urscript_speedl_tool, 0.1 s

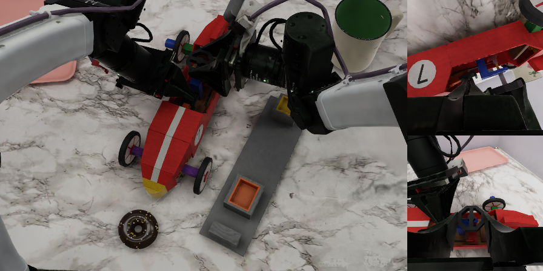R -34 584 411, -92 7 38, 38 -1 92, 46. L -65 619 364, 44 89 8, 42 -29 86, 0. Camera 697, -5 91 41, 100 5 0

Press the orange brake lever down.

speedl(in_tool([0.006, 0.006, 0.000, 0.06, -0.04, 0.07]), a=5) # right
rq_move(157) # right
speedl(in_tool([0.007, -0.008, 0.023, 0.00, 0.00, 0.00]), a=5) # left
rq_move(255) # left
